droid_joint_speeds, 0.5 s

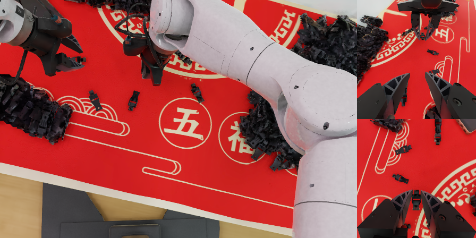R joints -11 -72 -15 -59 29 29 58, 492 -31 71, -3 23 -97, 100 7 -2, 21. L joints 36 -51 -34 -70 -8 23 -73, 500 135 115, 5 -53 -84, -99 -11 1, 46. Camera 148 -4 846, 27 -13 -96, -2 -99 13

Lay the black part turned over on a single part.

[-0.35, 0.70, 0.48, -0.35, 0.68, -0.83, 0.01, 0.87, 0.58, 0.12, -0.45, -0.29, -0.69, -0.34, 0.20, 0.40]
